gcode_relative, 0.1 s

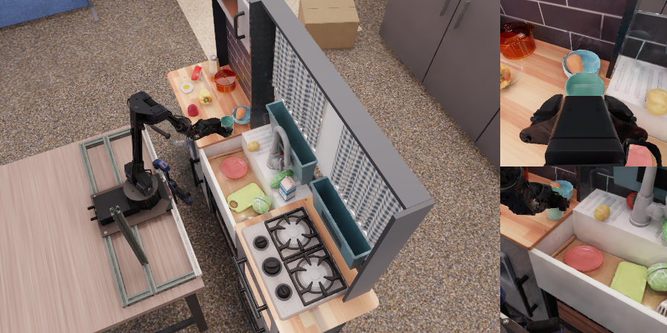R 321 138 51, 75 33 -57, 40 -92 0, 53. Camera 27 -741 1214, 22 50 -84, 91 -42 -1

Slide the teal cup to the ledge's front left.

G91 G1 X2.5 Y1.0 Z-1.1 A0.0 B0.0 C0.0 S53.2
